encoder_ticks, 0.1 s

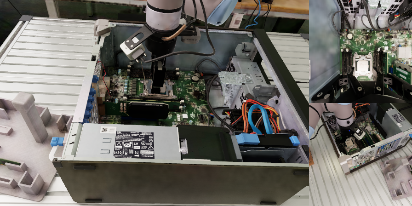R joints 55 -103 146 -134 -89 56, 323 -59 49, 2 -3 -100, 100 0 2, 67. Camera 810 -105 492, -67 7 -73, 2 100 8
2678,872,3706,519,1033,2684,67

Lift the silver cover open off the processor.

2667,873,3709,516,1040,2672,66
